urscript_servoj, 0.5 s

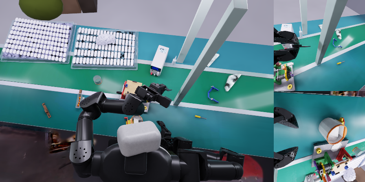R joints -3 -69 69 -140 1 42 -18, 257 -133 58, 62 38 -69, 79 -27 56, 58. L joints -65 14 -72 -121 -35 64 -74, 442 -153 345, 39 -52 -76, -72 34 -60, 9. Camera 49 -5 1389, 34 2 -94, 5 -100 0
servoj([-0.0555, -1.1971, 1.2056, -2.4419, 0.0096, 0.7338, -0.3123]) # right
rq_move(95) # right
servoj([-1.1317, 0.2501, -1.2596, -2.1070, -0.6191, 1.1118, -1.2983]) # left
rq_move(230) # left

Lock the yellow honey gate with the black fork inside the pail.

servoj([-0.0550, -1.1977, 1.2040, -2.4426, 0.0086, 0.7351, -0.3112]) # right
rq_move(94) # right
servoj([-1.1851, 0.2976, -1.3444, -2.1363, -0.5826, 1.0099, -1.3092]) # left
rq_move(255) # left
